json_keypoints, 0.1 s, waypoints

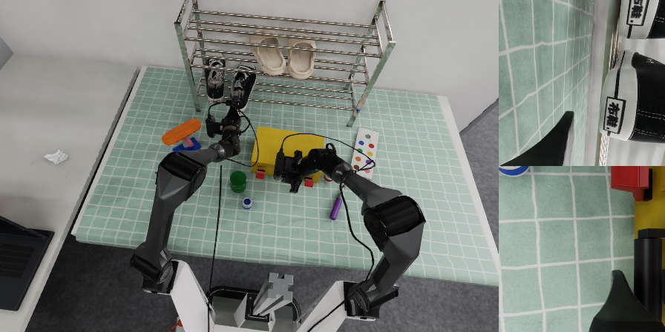R 347 -55 67, 20 34 -92, 98 -5 20, 30. L 582 153 105, 96 3 -28, 28 1 96, 100. Camera -117 40 910, 50 3 -87, 11 -99 3
{"right": {"points": [322.4, -95.5, 176.7, 322.4, -53.5, 61.6, 371.0, -55.8, 71.5]}, "left": {"points": [467.2, 149.1, 138.3, 598.9, 153.5, 162.6, 565.9, 152.3, 47.7]}}

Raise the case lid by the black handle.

{"right": {"points": [321.6, -91.0, 177.9, 323.1, -49.6, 62.5, 371.9, -51.6, 73.3]}, "left": {"points": [466.7, 150.7, 139.4, 598.8, 153.5, 162.4, 564.5, 152.8, 47.7]}}
